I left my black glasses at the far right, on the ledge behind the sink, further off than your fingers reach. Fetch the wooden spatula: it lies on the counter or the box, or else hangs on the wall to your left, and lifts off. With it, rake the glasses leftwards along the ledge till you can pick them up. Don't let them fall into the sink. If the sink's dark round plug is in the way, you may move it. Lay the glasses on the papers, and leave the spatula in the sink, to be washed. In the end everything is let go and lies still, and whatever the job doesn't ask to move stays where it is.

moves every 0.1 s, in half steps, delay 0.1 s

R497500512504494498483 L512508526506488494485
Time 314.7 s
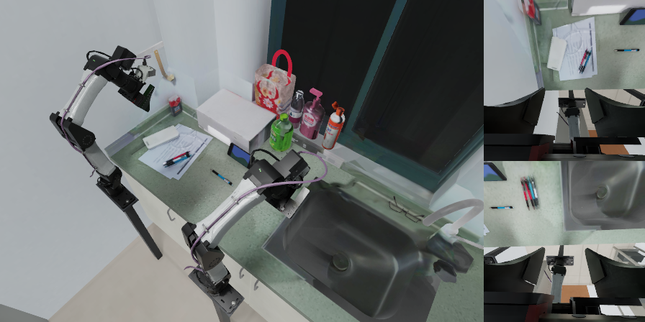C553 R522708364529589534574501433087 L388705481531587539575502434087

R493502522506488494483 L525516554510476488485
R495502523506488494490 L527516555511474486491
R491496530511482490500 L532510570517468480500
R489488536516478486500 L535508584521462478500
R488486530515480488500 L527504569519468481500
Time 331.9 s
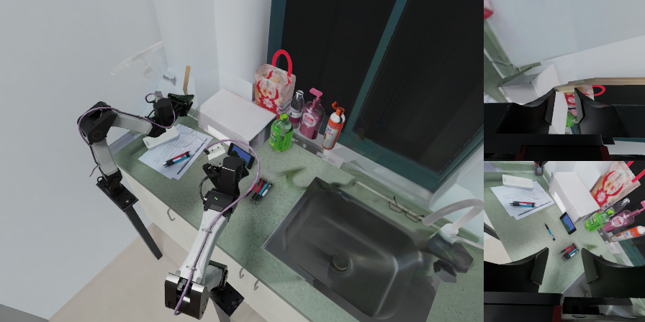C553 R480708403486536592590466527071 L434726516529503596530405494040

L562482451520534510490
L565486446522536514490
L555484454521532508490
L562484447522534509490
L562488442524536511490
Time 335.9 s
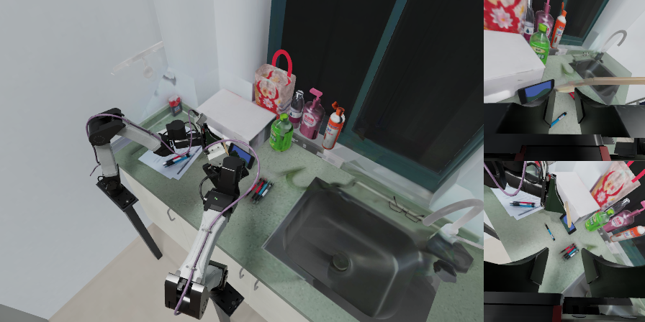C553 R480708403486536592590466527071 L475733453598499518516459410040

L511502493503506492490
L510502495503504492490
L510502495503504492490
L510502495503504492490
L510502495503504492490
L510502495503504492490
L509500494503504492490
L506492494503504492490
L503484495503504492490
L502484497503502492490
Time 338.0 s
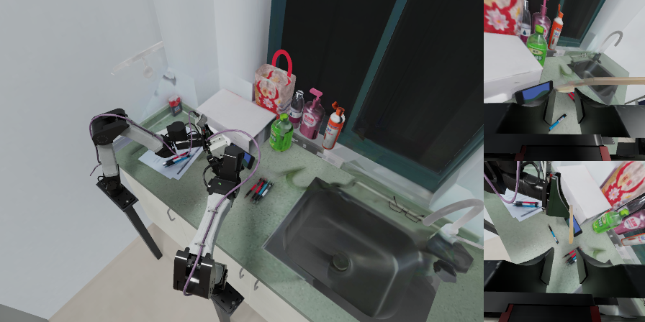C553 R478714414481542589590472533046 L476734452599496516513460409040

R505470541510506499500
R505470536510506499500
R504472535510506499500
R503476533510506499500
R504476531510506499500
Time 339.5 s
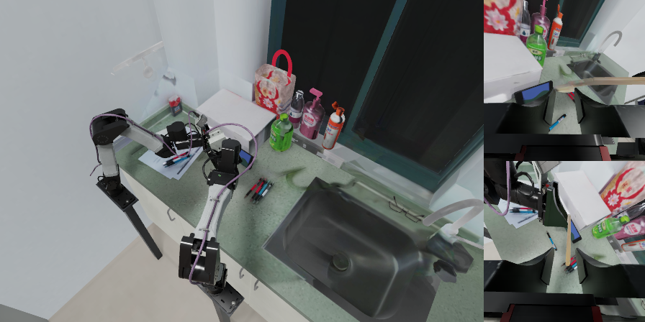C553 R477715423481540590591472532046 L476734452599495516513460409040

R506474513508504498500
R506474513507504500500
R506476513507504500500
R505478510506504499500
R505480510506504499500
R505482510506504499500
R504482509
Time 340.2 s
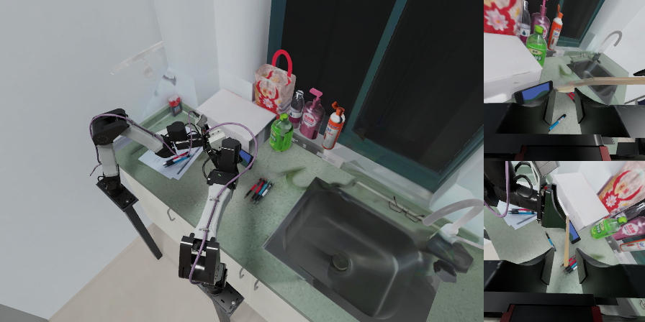C553 R477714424482539590591471531046 L476734452599495516513460409040

R504482509
R504484509
R504484509
R502484508
R502484508
R503484507
R505484508
R505484508
R505484508
R505484508
R504480509504502500460
R504478512504502500460
R504482509503502499473
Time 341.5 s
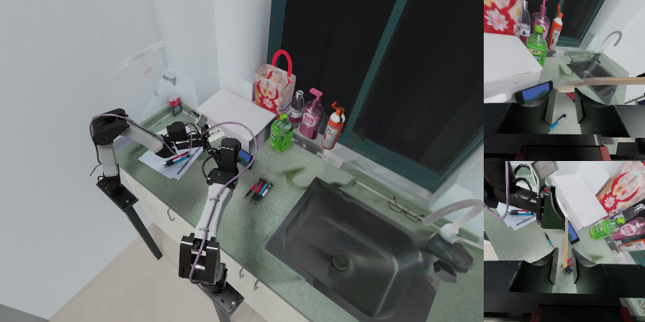C553 R477713424483538591591470530017 L476734452599495516513460409040

R503488507502502501494
R502490504502500501494
R501490503503500499494
R501490503
R501490503
R501490503
R501490503
R501490503
R501490503
R501490503
R501490503
R501490503
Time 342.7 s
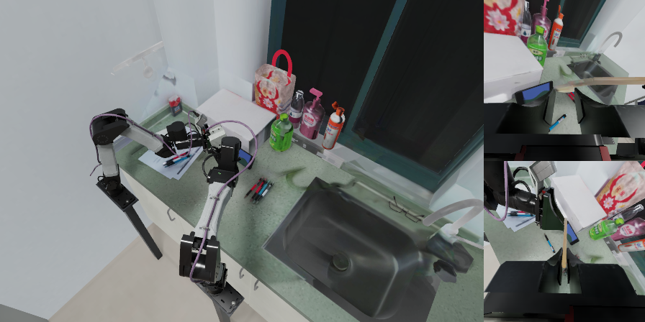C553 R477713425483538591591471530007 L476734452599495516513459410040

R501490503
R501490503
R502492501
R502492501
R502492501
R502492501
R502492501
R502492501
R502492501
R502492501
R502492501
R502492501 L501502498502500501520
R502494501 L501502498502500501520
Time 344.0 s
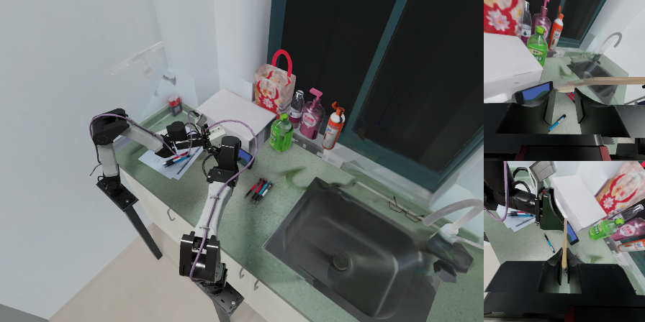C553 R477712425483538591591471530007 L476733452598495517513459410040

R499494502 L501502498502500501518
R499506497
R499514494 L500502507
R500516493494500501494 L500500507496496500500
R499516494494500501494 L500500507496496500500
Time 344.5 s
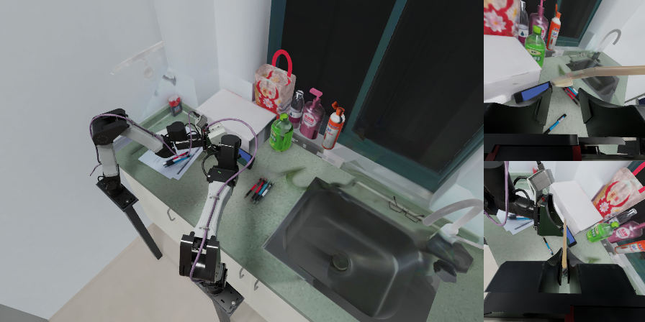C553 R478709426483535592591469528007 L476733451599495514511462408059

R499518494494500501494 L473488509496494502500
R499518494494500501494 L446474511497492505500
R500518493493500500495 L423460513497492505500
R500518493493500500495 L433444543501486510529
R500518493493500500495 L451450578504478517529
R498522492492500502495 L468480581501478524517
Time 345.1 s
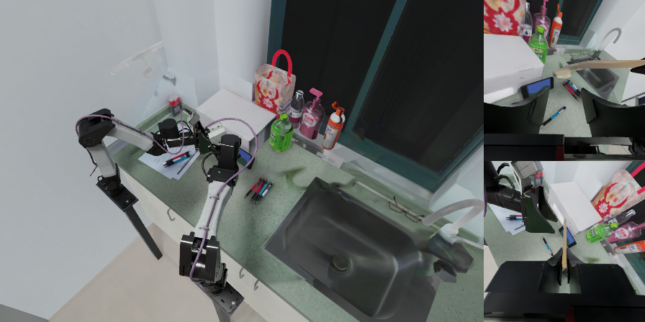C553 R478708426483534592591469528007 L467730452599499517515462409078

R528526501493512503495 L478490572498480525500
R558526509493524503494 L479484560499482521500
R573526515495530504495 L477472554500484514500
R593526518497536505495 L475462555502484511500
R598520517500538504495 L474456557502482511500
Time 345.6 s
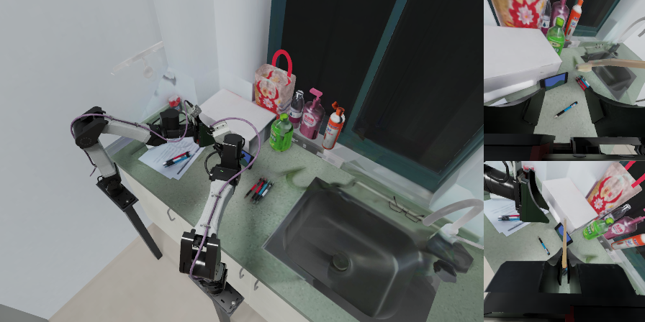C553 R486710428493535593593469519007 L463732464595516525529466411087

R599514515500538504495 L474454557502484511500
R601510512502540504495 L472452556504482512500
R602510508504540505495 L467454555504482512500
R601514505504540505495 L464456553504482512500
R603516501504540505495 L461456554502482511500
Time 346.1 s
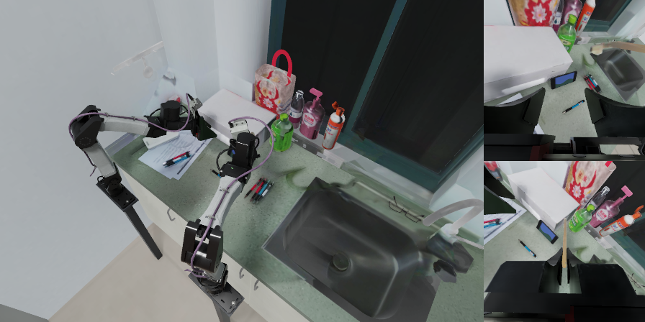C553 R502711430512533594595470499007 L461731470592525530536470412087

R604516500504540505495 L459454554502482511500
R605514498504538505495 L458454552502482511500
R578512497502528504495 L465454540503484507500
R577514494505528503495 L463454536503484507500
R579516491506528502495 L460454536504484509500
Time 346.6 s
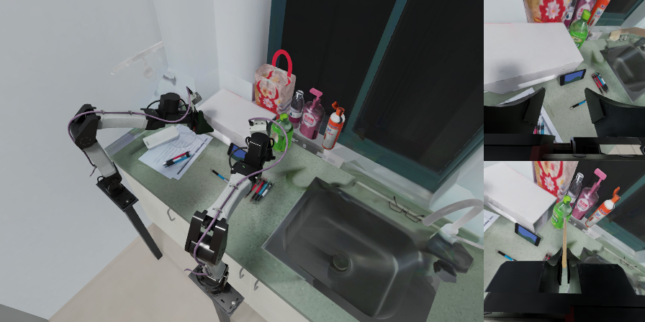C553 R519712431531531590593471478007 L456730477588534534543473414087

R596520490506534502495 L456448543504482509500
R582522490503528502495 L461446539506484506500
R583522489503528502495 L458450537505484508500
R584518487507526500495 L453452537504482509500
R598518484508530498495 L448450541504482509500
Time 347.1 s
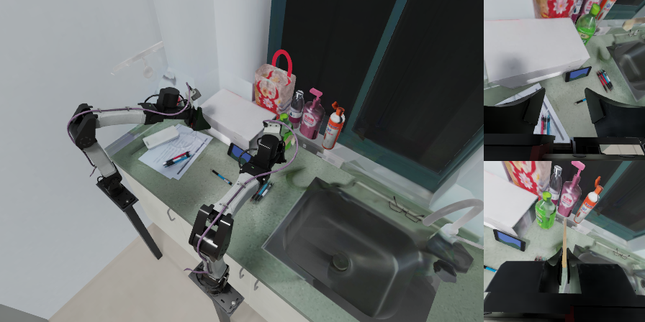C553 R533713429545528585588471463007 L452729481584541536547476415087

R581520485506524499495 L456450536506482506500
R579522484506524499495 L453452534505482508500
R581520480506524499495 L449452532504482509500
R593522476508526498495 L443448537504480509500
R578522478506522499495 L448452533505482508500
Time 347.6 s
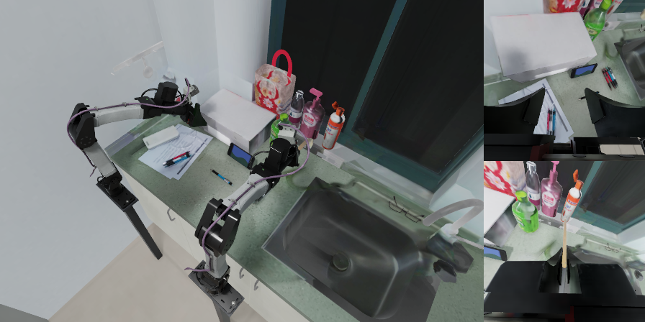C553 R549715426557523579582471450007 L448727484580547538552479417087

R577526475507522497495 L447454528505482508500
R577526475506520494495 L443454526505482510500
R590528470506522494495 L440450528505482510500
R575530472505520496494 L447448528506482509500
R574530469503518495494 L445450524505482508500
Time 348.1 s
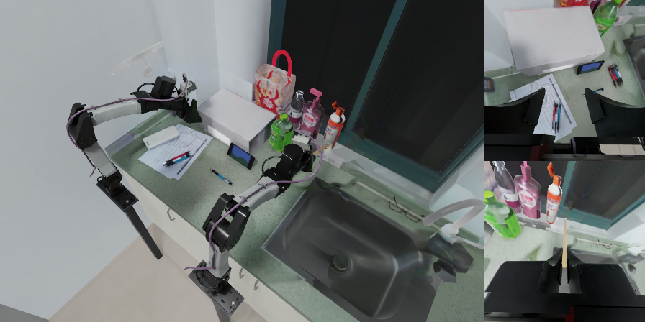C553 R565719421568518571573470438007 L441725488574554540557483419087

R572528468504518493494 L441452522504484509500
R584532461505520492494 L436452523504482512500
R569532466502516494494 L442454520504484509500
R570534461502516494494 L443456516504484509500
R571530459501516491494 L438458513502484511500
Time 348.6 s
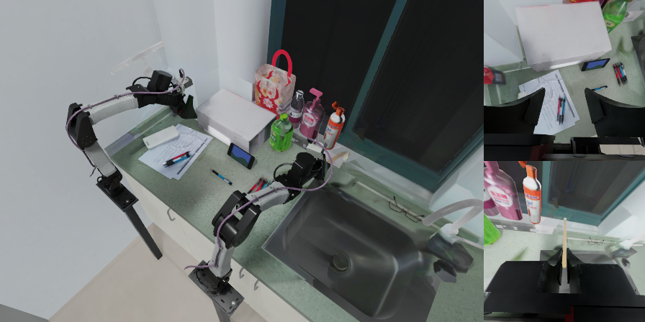C553 R577722416574514565566470431007 L436723490570559541559485421087

R581534454503518488494 L432456514504484512500
R566534459499514490494 L441456515504484509500
R564534458499514490494 L439456511504484509500
R566528456499514490494 L435458509502484511500
R577530449500516488494 L431456508504484512500
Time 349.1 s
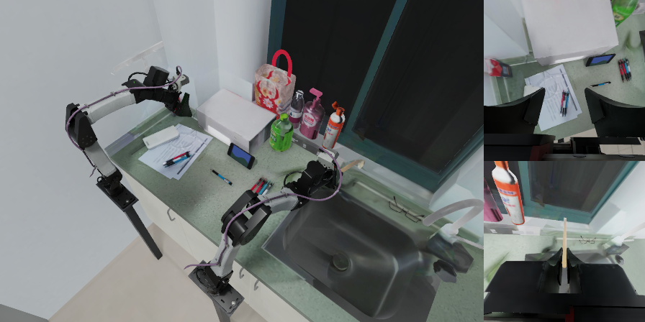C553 R589726409580508559558468425007 L430721491565564541562487423087

R566530456498512492494 L438458508505484510500
R564534455497512493494 L438458504504484509500
R564532455498512492494 L435458502502484511500
R573532452498512489494 L430456503502484511500
R559534459497510493494 L437458503505486510500
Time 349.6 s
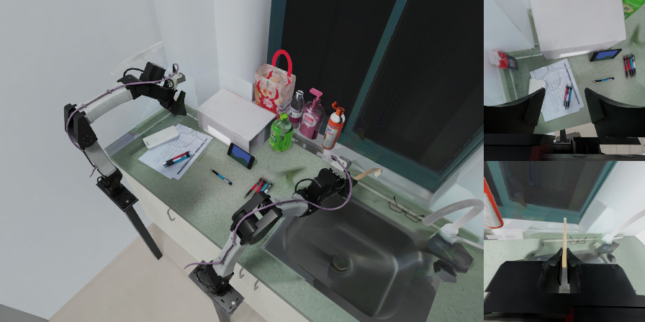C553 R603729400586501551548467419007 L423718492559569542565490425087

R561538456496508495494 L436460500502486511500
R563536457496508495494 L434460496502486511500
R573536452497508493494 L428458497501484513500
R556538460495506497494 L437464495502486511500
R556544460494504498494 L434464492501486513500
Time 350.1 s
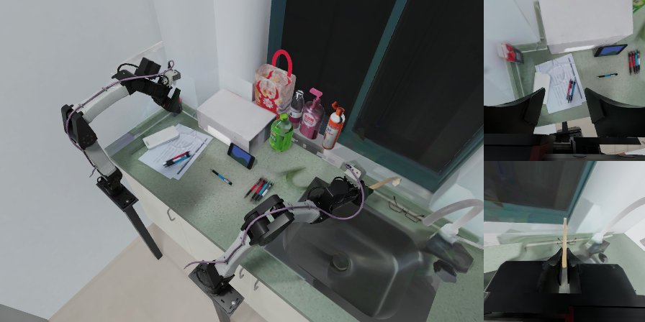C553 R615731392590497544541466415007 L418716491555572542567492426087

R560542465494504498494 L433466491501486513500
R573542463495502497494 L428462490501486513500
R557544465 L435466490502486511500
R558550461493502503494 L435466487501486513500
R561552463495502504494 L432466483501486513500
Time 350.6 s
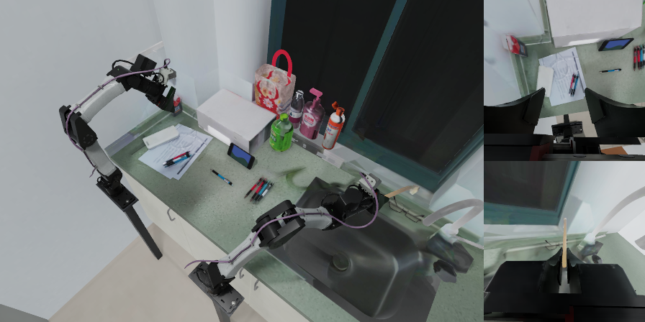C553 R628733384592493540535465413007 L412714490550576540568494427087

R571552462495502504494 L427462485501486513500
R554562468493500507494 L435466487502486511500
R553580460491500514494 L434466482501486513500
R557588458489500517494 L433466479501488513500
R568592456491502518494 L428464476500486514500
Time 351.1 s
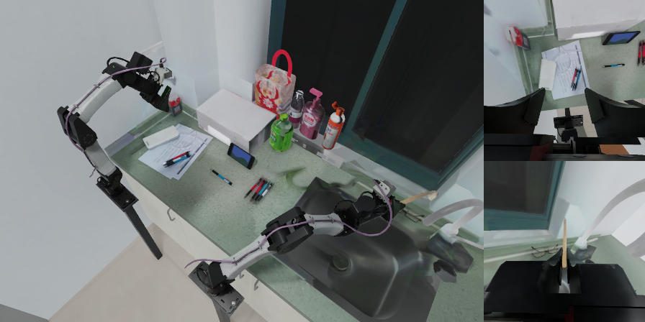C553 R640732378592487536530464411007 L406712489546580539570495428087

R552594462490502520494 L435468480501488513500
R541610476488502526494 L435468475500488512500
R529618495487502532494 L433470474500488512500
R526618507487502532494 L433470474500488512500
R522620507487502532494 L438470475500488512500
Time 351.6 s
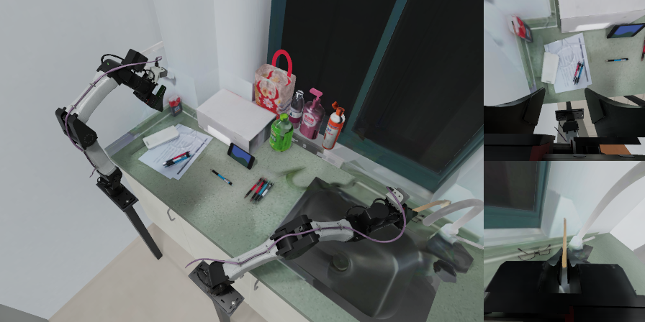C553 R650736372594489533527464411007 L400710487541583538571497429087

R513612501488502530494 L446472477501488510500
R506608499487504527494 L447474476501488510500
R501602498488504526494 L446476477501488510500
R502594497491504522494 L444476476502488511500
R502592497491504522494 L446474477502488511500
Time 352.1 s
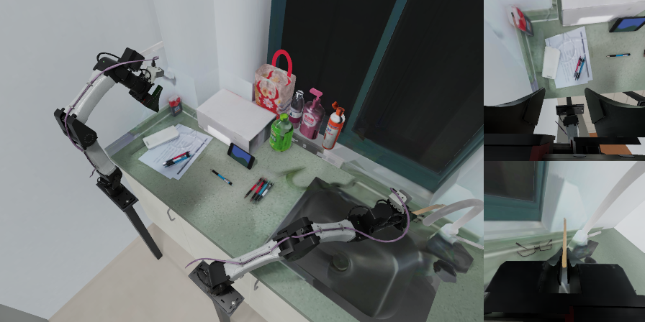C553 R653743373594496533529464411007 L397709485539585536571497430087

R501592498490504520494 L447474476502488511500
R498592499490504520494 L446472477502488511500
R497590501490504520494 L447476479502488508500
R497582501490504520494 L452478482502488508500
R496578502491502518494 L457480482503490507500
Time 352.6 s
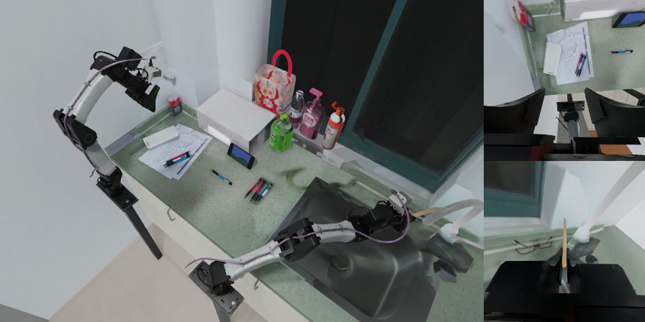C553 R654747372595499532529464411007 L393707483536586535572498431087

R495572504492502516494 L463480484503490507500
R495572504492502516494 L465480485506490506500
R495572504492502516494 L465478485506490506500
R495572504492500516494 L465480485506490506500
R495572504492500516494 L466480486506490506500
R497572505492500516494 L466480486504490505500
R497572505492500516494 L466480486504490505500
R495572504492500516494 L466480486504490505500
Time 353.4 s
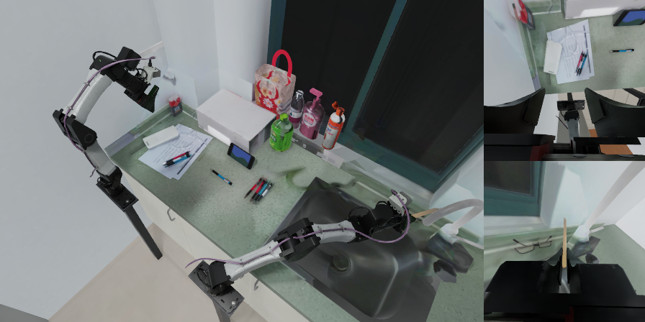C553 R654747372595499531529464411007 L393707483536587535572498431087

R494574506492500516494 L466480486504490505500
R494574506492500516494 L466480486504490505500
R494574506492500516494 L470482488504492505500
R494574506492500516494 L478486491504492505500
R494574506492500516494 L489496495
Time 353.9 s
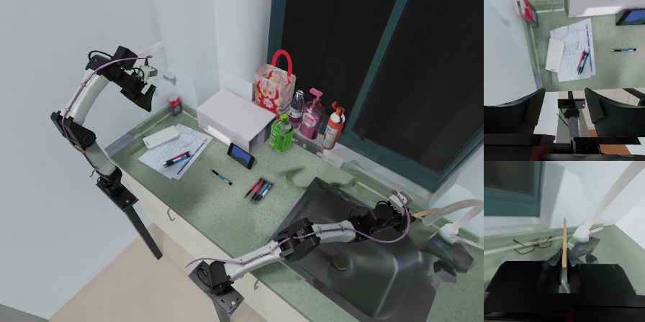C553 R654747372595499531529464411007 L390705481534586537574501432087

R495570504492500516494 L494502498
R494558501493500515494 L497504501
R496538500496502510494
R497516498
R498510496
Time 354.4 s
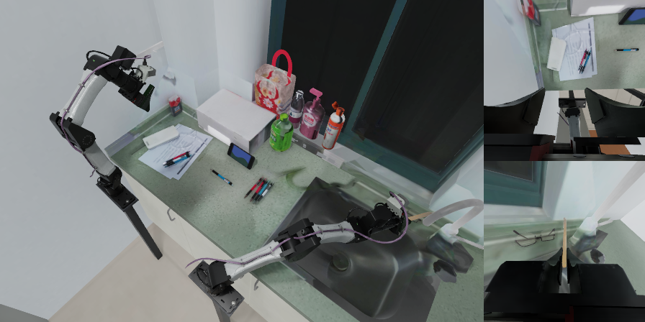C553 R653755373595506531531463412007 L388704481532587538574502433087

R498510499
R498510499
R498510499
R498510499
R498510499
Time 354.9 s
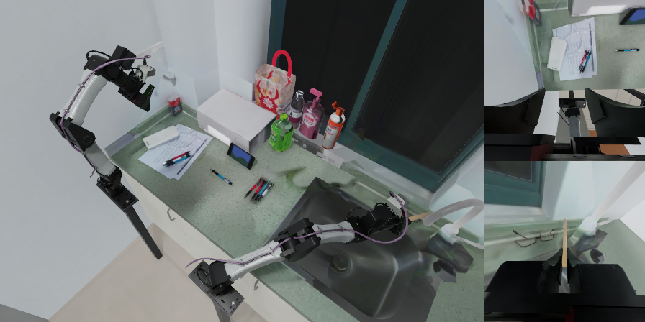C553 R653755373595506531531463412007 L388704481532587539575502434087

R498510499
R497510501
R497510501
R497510501
R498510499
R498510499
R498508499
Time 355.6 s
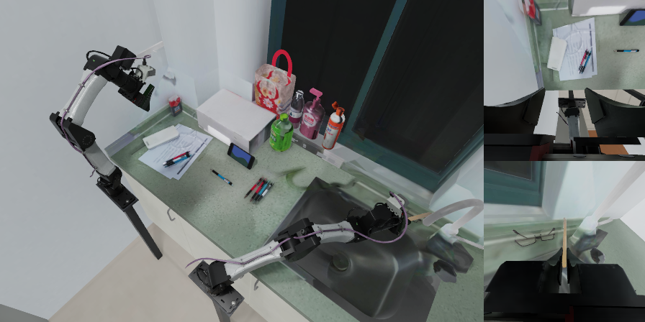C553 R653755373595506531531463412007 L388704481531587539575502434087

R498506499
R499506497
R498504499
hold
hold
hold
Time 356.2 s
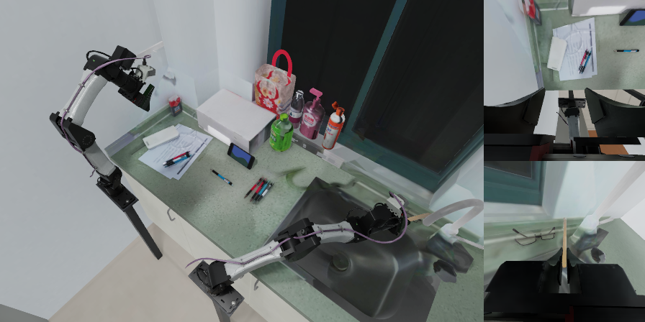C553 R653756373595507531531463412007 L388704481531587539575502434087

hold
hold
R501494498
R501492498
R501494498
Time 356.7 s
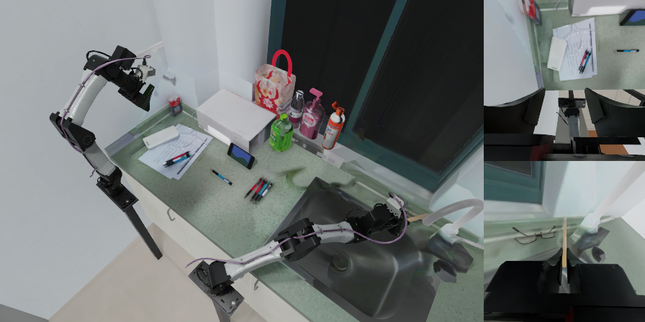C553 R653757373595507531531463412007 L388704481531587539575502434087

R502512508502504494494
R504528517504510490494
R504548517504508490494
R505558515503504492494
R502528511502500494494
R503496507502498497494
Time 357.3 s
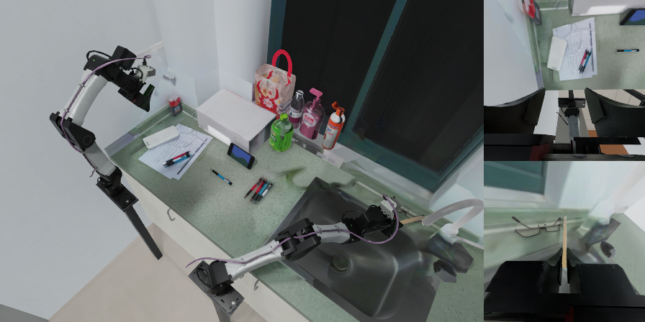C553 R652768375596508528529463412007 L388705481531587539575502434087

R497488512501494506494
R492486521500492512495
R487484532499490513495
R482484543499488516495
R470478552498482522495
R457472560497476527494
R444472559499474528494
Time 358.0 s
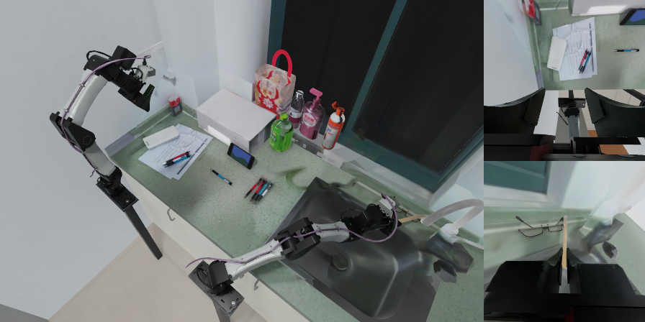C553 R651768378595511529531462413007 L388705481531587539575502434087

R436474556501472524494
R434476553503472521494
R435476551504472519494
R435476554504472519494
R434474555505472518494
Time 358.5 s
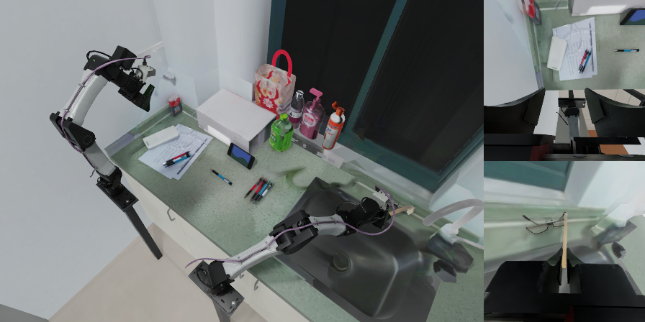C553 R641766384590522539544464418007 L388705481531587539575502434087

R431476556506472516494
R430476555506472516494
R430476555508472514494
R431476553508472514494
R431474553509474513494
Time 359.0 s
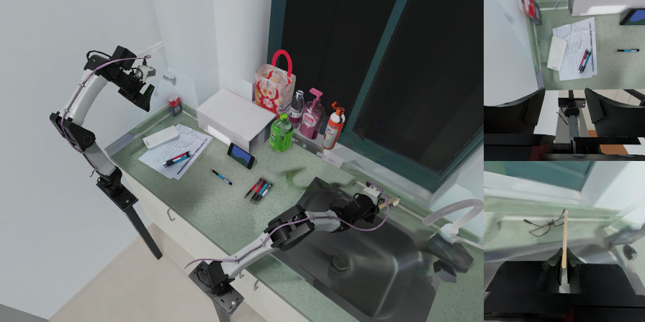C553 R631766391583527548555467423007 L388705481531587539575502434087

R430474555509474513494
R429472557507474511494
R429472557507476511494
R427470556507476511494
R428470554507476511494
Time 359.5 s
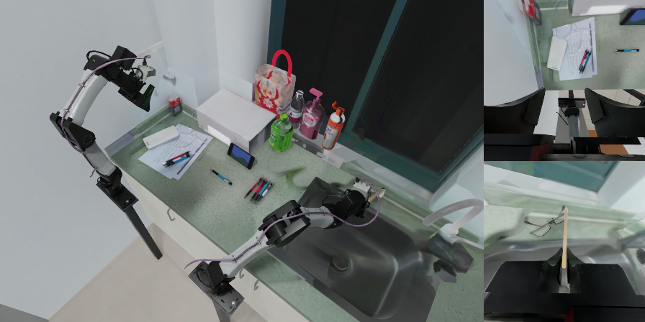C553 R620767399576532557565471430007 L388705481531587539575502434087

R428468549507476511494
R430468548507478511494
R428466547507478511494
R427466548507480511494
R426466550507480511494
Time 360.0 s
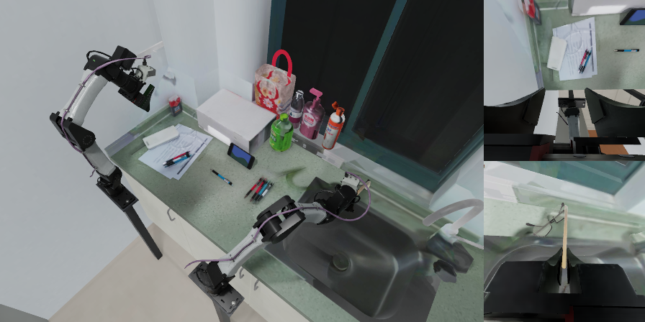C553 R610767405569535563572473436007 L388705481531587539575502434087

R427466548507480511494
R429466545507478511494
R431464542505478510494
R435464539505474510494
R436464538504472509494
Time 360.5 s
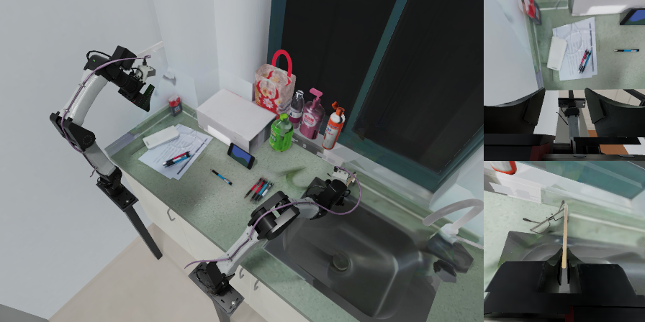C553 R600767413562538569578476443007 L388705481531587539575502434087

R437464536502470508494
R442466532503470507494
R447466528501472506494
R457466520502478504494
R460466518502480504494
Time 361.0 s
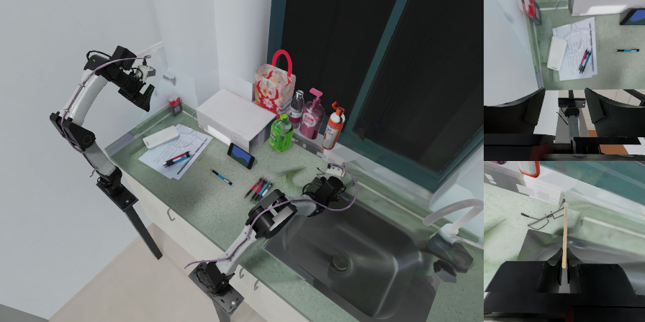C553 R593767418553539575585479452007 L388705481531587539575502434087

R460466518502480504494
R462464519501480503494
R459466519501480503494
R458464521500480504494
R462466519501482506494
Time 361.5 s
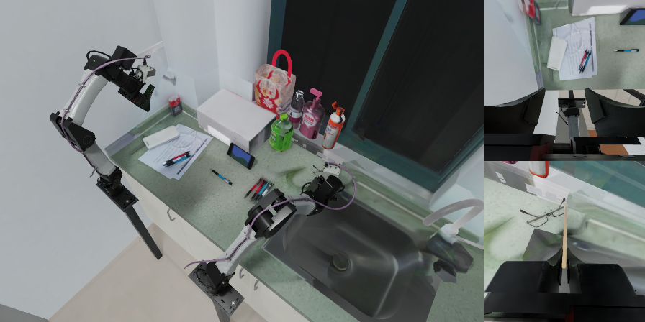C553 R590767420548540578588478457007 L388705481531587539575502434087

R467466515502484504494
R472464511502486504494
R475464510502488504494
R476464508502488504494
R476464508502490504494
